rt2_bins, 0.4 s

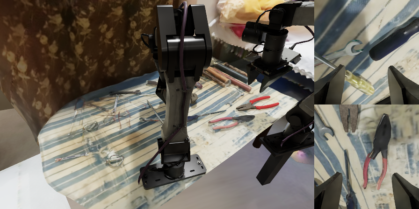R 168 -160 149, 2 -22 -98, -100 -8 0, 54. L 244 146 81, 4 -32 -95, -48 -84 26, 48. Camera -286 367 523, 75 -22 -63, -28 -96 0

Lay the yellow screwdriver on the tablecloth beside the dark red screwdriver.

0 128 128 128 128 128 128 95 103 141 129 149 128 178 97
